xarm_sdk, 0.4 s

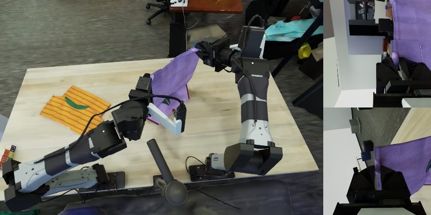R 406 -197 362, 77 51 -39, -34 -19 -92, 11. L 266 -5 374, 95 -30 -7, -8 -2 -100, 12. Camera -112 -20 851, 48 -3 -87, -8 -100 -1
right.set_servo_cartesian([406.1, -197.1, 362.5, -112.7, 1.3, -57.0])
right.set_gripper_position(104)
left.set_servo_cartesian([265.5, -5.2, 374.1, -93.9, -2.7, -107.3])
left.set_gripper_position(106)

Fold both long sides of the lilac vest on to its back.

right.set_servo_cartesian([386.0, -213.9, 343.8, -111.5, 1.1, -53.0])
right.set_gripper_position(0)
left.set_servo_cartesian([245.2, -26.9, 349.5, -96.6, -12.4, -114.1])
left.set_gripper_position(0)
